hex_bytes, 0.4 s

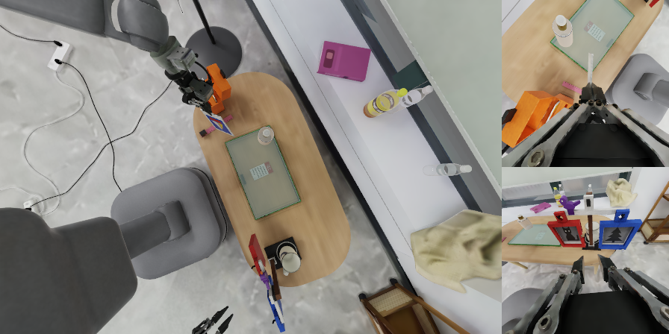R -78 629 -459, 69 57 44, 54 0 -84, 29. L -146 621 234, 30 89 -34, -53 -14 -84, 3. Camera 841, 0 100 6, 100 0 0

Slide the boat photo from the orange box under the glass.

800800800800800800A7C81D92D9747C4A6757AFFF
